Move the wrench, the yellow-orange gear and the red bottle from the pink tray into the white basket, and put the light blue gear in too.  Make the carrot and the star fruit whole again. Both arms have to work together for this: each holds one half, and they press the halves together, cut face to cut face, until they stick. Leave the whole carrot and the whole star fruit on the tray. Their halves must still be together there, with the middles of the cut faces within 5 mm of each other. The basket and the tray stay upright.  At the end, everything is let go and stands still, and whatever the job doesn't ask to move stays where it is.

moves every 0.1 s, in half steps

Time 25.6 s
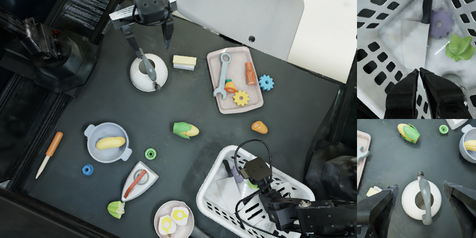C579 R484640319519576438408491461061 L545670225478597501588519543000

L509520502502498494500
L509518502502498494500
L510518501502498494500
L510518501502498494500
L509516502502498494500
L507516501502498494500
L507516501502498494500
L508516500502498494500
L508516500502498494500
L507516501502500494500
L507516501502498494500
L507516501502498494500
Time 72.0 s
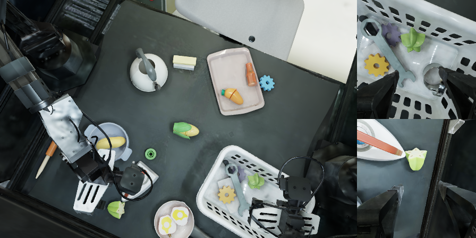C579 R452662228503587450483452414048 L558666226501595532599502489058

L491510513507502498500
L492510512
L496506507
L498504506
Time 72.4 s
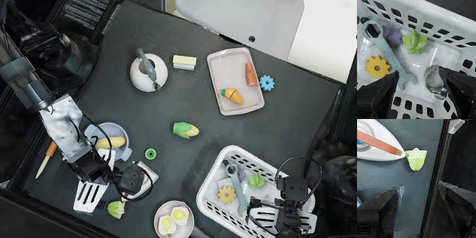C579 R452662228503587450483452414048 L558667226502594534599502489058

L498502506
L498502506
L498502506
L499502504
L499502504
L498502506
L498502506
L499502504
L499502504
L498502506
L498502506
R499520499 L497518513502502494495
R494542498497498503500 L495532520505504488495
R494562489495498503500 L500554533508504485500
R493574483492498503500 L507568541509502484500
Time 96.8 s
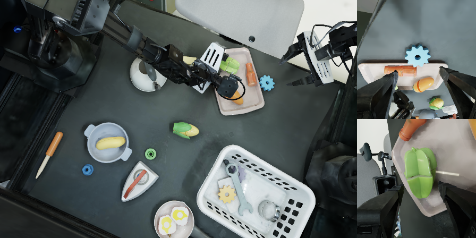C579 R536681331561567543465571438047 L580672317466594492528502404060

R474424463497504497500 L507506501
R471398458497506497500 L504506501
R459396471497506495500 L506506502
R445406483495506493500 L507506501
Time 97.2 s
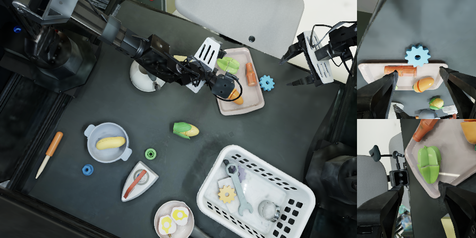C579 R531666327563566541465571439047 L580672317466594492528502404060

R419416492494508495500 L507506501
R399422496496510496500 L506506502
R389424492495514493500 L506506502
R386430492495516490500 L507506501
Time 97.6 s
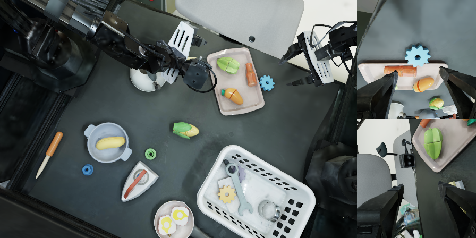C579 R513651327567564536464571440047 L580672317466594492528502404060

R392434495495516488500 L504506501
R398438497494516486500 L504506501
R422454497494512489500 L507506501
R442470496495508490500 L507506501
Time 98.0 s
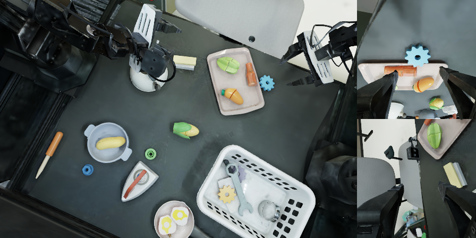C579 R497640328575559529466573440047 L580672317466594492528502404060

R469490496497504495500 L507506501
R487502494 L506506502
R498506493 L506506502
R501506490 L504504501
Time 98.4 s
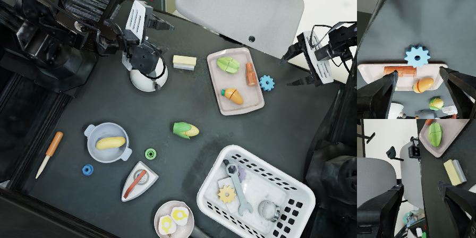C579 R494638329577558528467573440047 L581672317466594492528502404060

R501508490 L504504501
R501508493 L504504501
R501508493 L504504501
R501506490 L506504502
R501506490 L504504501
R502506491 L504504501
R502506491 L504504501
R502506491 L504504501
R501506490 L506504502
R501506490 L504504501
R502506491 L498522493500500494500
R502506491 L492542485498500490500
R502506491 L486562482498500490500
R502508489 L483574480498498490500
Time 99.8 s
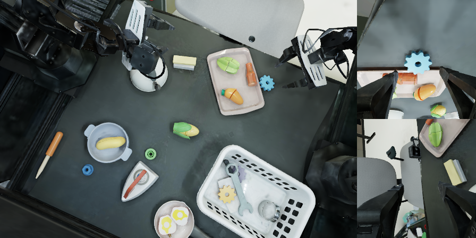C579 R494638329577557528467573440047 L579678317470595493527502404060

R502506489 L486570482498498493500
R502506489 L491560484
R502506491 L494546486
R502506491 L494536486
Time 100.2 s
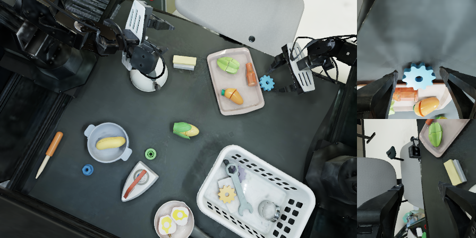C579 R494638329577557528467573440047 L577686316471596493527501404060

R502506491 L496524486497498497460
R502506491 L501516487497498497460
R502506491 L502512489497498497460
R502506491 L502512489499498499460
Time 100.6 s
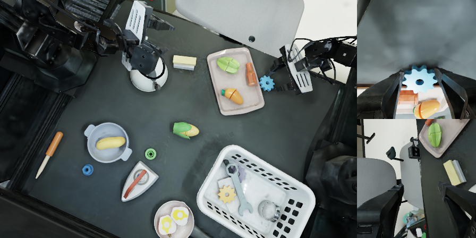C579 R494638328577558528467573440047 L576688316471596493527501404044

R501504493 L502510489499498499460
R500504494 L503512487497498497460
R501502496 L502510489
L503512487
L503512487
L503510487
L503510487
L503510487
L507480498500500500490
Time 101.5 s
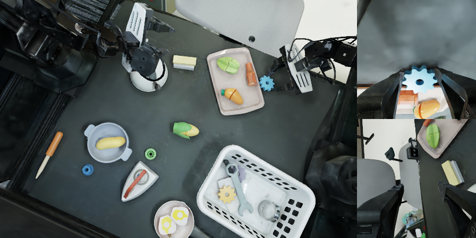C579 R494639328577558527466573440047 L576688316471596493527501404044

L510448509503502500490
L510404504513504501490
L507372498523504502490
L501374469521502500490
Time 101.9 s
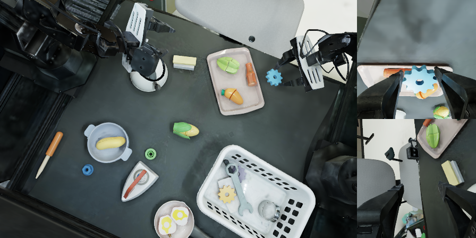C579 R494639327577558527466573440047 L577675316471596499525507403044

L492396440515500498490
L481434398505490491490
L477464367496482486490
L476480350495474482490
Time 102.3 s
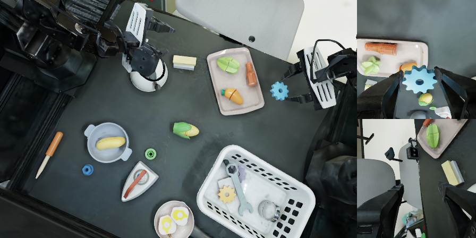C579 R494639327577558527466573440047 L574660301474597502528510405044

L477486348496470480490
L480488348500462479490
L480490351502456477490
L475484354507448480490
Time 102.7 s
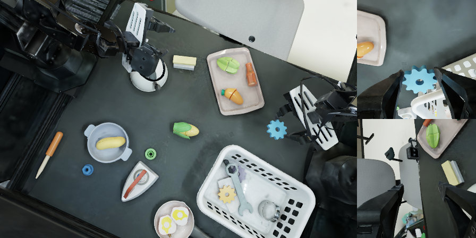C579 R494639327577558527466573440047 L568656271487599497552504415044

L472482357512444481490
L473486356513440479490
L472490357514438481490
L476514382515448471490
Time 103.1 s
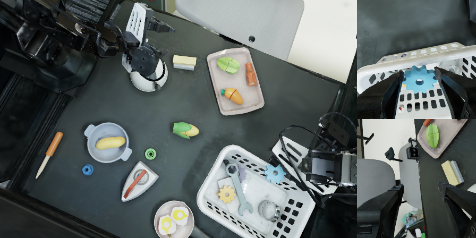C579 R494639327577558527466573440047 L563654244500600502579501439044

L483540407516460461490
L493574448511478470490
L500598476507492483490
L500590494502500494490
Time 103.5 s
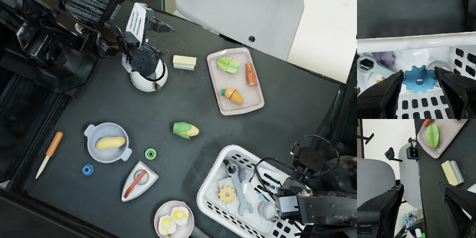C579 R494639327577558527466573440047 L561666234514599508586492449044

L501576499500502497490
L503546500
L506524502
L507510504
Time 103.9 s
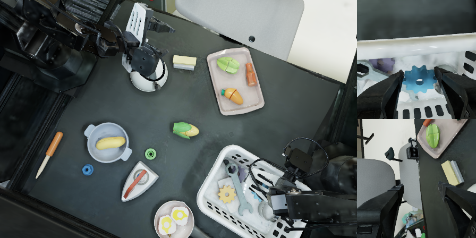C579 R494639327577558527466573440047 L560673234513599507586492449044

L507508504
L507508504
L507508504
L507508504
L507506504
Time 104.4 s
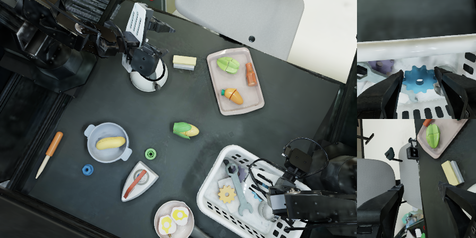C579 R494639327577558527466573440047 L561673234514599507586491449044

L506504502
L504502501
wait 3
L501514501502498504490
L501528501500496508490
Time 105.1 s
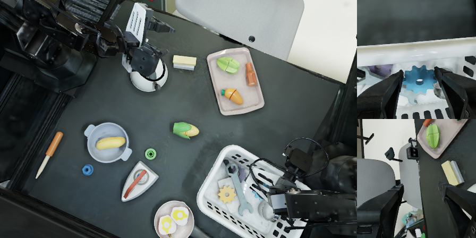C579 R494639327577558527466573440047 L562675234513599508586492449044

L500540500500494508490
L500544500499496507490
L501542499
L501538499
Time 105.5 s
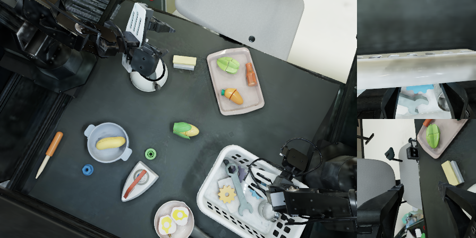C579 R494639327577558527466573440047 L562682234509599507587496450044

L501524499500498500514
L501510499500498500514
L501502499500498500512
hold
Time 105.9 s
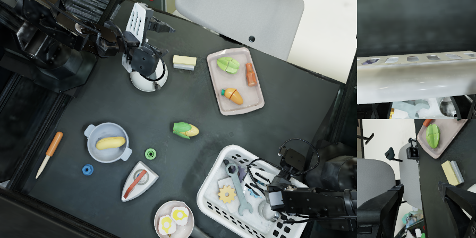C579 R494639327577558527466573440047 L562684234509599507587496450056

L493472499500498503500
L486444498500500506500
L483402498499500507500
L484372497499498507500
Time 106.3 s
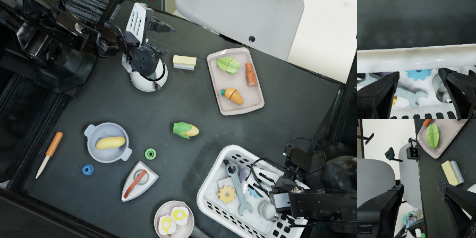C579 R494639327577558527466573440047 L561674234508599508586497450056

L487368502498490517493
L489376506499484528493
L486408533500488527500
L485434562503494521500
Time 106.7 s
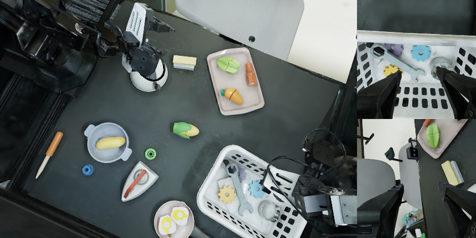C579 R494639327577558527466573440047 L561656237496600507590507457050

L483466606506500505500
L484486633508500494500
L485494650506494487500
L485494652505488486500
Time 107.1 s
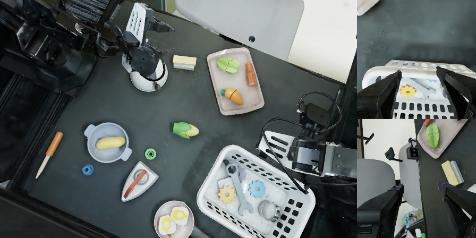C579 R494639327577558527466573440047 L559654259501599510592503461050

L485490652503480484500
L486490654503476484500
L486492654502470486500
L486496654501466487500
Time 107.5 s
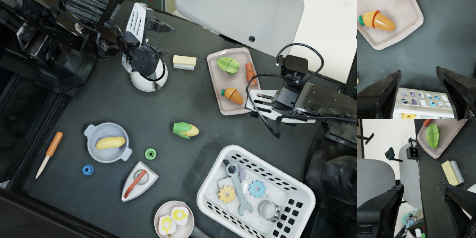C579 R494639327577558527466573440047 L558655285510599511597492478050

L486512651496464486500
L487526649495462485500
L489548630491464484500
L490562614488468484500
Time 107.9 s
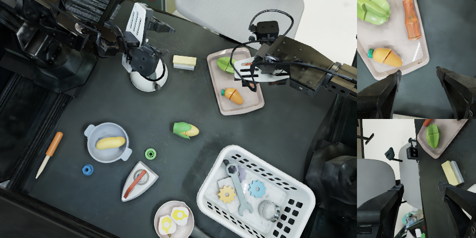C579 R494639327577558527466573440047 L557663308519598507598480503050

L489554581489478488500
L489542554493486493500
L491516532499492499500
L491498519
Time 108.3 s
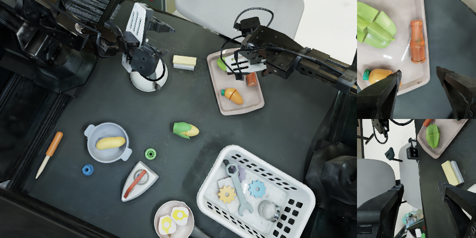C579 R494639327577558527466573440047 L557672316525597503596475512050

L492486515
L494484513
L494484513
L494484513
L494484513
L494484513
L494486510
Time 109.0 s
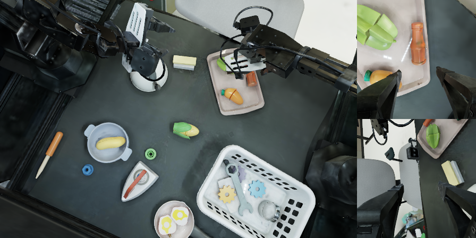C579 R494639327577558527466573440047 L556672317525597504596475513050

L495488509
L496490504
L497492503
L499492501
L499494501
L499494501
L500494500
L500494500
L499494501
L500494500
L500494500
L499494501
L511524499499500499500
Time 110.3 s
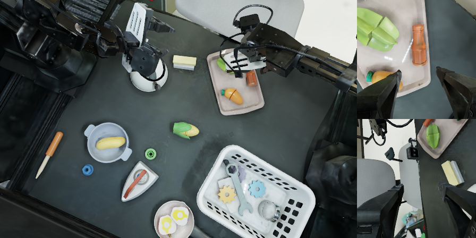C579 R494639327577558527466573440047 L556671317524597505596476513050

L524554497496500496500
L532574494494502495500
L535580494494502495500
L525566493496500496500
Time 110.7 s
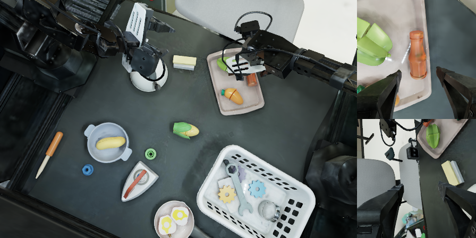C579 R494639327577558527466573440047 L559680318524597504596475513050

L518552492
L514532491498500496460
L509520490497500497460
L509514490496502496464
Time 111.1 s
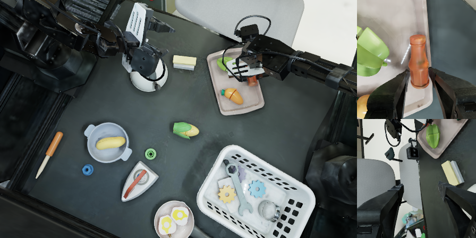C579 R494639327577558527466573440047 L560685319525597504596475513026

L508514488496502496474
L509512490497500497475
L506512490497502497475
L508514488
L508512488
L495482490499500499490
L485452490501498501490
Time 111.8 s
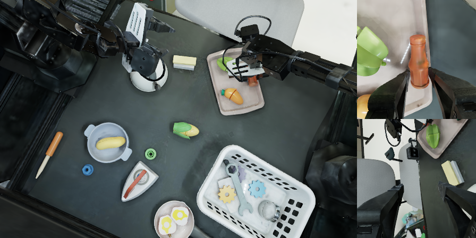C579 R494639327577558527466573440047 L561684318526597503596474513025

L484418467507510507490
L484392443514522515490
L485388409515536519490
L491396387513546522490
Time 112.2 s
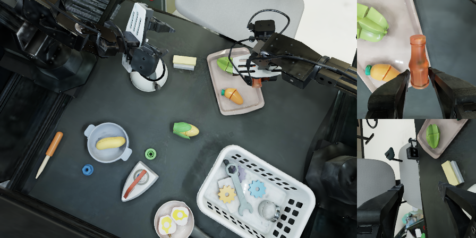C579 R494639327577558527466573440047 L558666309518598508598483493025

L494416369508552521490
L496434357505556521490
L495462346498554514490
L498484340495550509490
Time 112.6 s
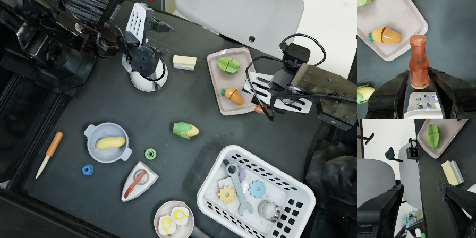C579 R494639327577558527466573440047 L556654286508599508590496457025

L500498337490546502490
L503502337489542501490
L505506335489536498490
L506506337491532495490
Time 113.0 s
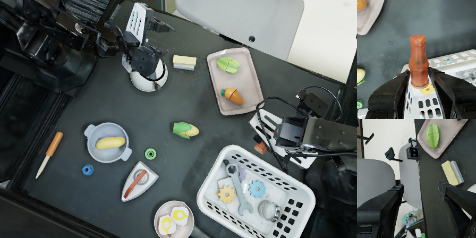C579 R494639327577558527466573440047 L555652262505600502576497435025

L502502338493524493490
L499500341493520493490
L506528364495520479490
L510556383497522468490
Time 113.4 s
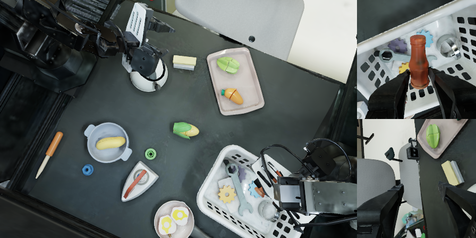C579 R494639327577558527466573440047 L554654233511599497562491422025

L513586431500518470490
L514602467502510477490
L509594492502506489490
L508578500501502493490
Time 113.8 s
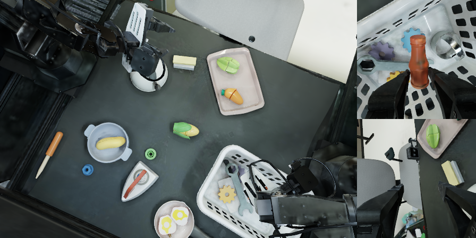C579 R494639327577558527466573440047 L553667228518598496556487418025

L511550499
L517530499501500493490
L518520498500500492490
L517516499500500492490
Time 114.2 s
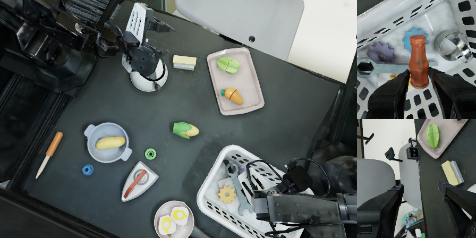C579 R495639327577558527466573440047 L552670228517598497556487418025

L517516499500500492490
L518516498500500492490
L518516498500500492490
L515514498501500493490
L518516498500500492490
L518514498500500492490
L517514499500500492490
L518514498500500492490
L518514498500500492490
L524528500506504484490
L531542501511508475490
L533556502513510477490
L528560498512508481490
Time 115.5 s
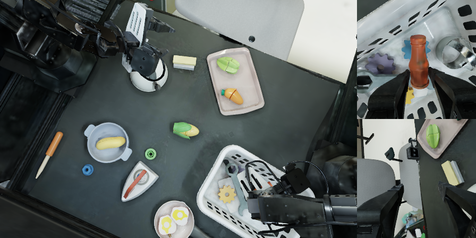C579 R495639327577558527466573440047 L555676229525597501550488414025

L524558497506506487490
L524556497505502488490
L524538497502500491518
L522524496502500491518
